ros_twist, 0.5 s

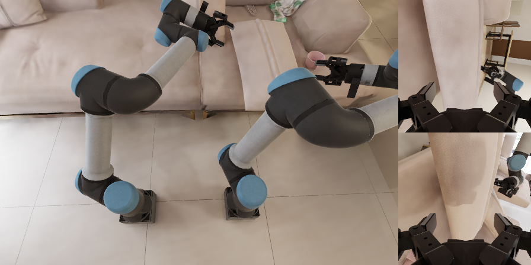R 444 -552 494, 51 79 -34, -1 40 91, 85. L 632 -199 527, -28 -89 -37, -2 -37 93, 85. Camera -171 -48 1140, 47 -1 -88, -4 -100 -1

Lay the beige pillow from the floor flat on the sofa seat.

right_twist: {linear: {x: -0.044, y: 0.048, z: 0.117}, angular: {x: 0.00, y: 0.00, z: 0.00}}
right_gripper: {position: 0.085}
left_twist: {linear: {x: 0.013, y: -0.041, z: 0.093}, angular: {x: 0.00, y: 0.00, z: 0.00}}
left_gripper: {position: 0.085}
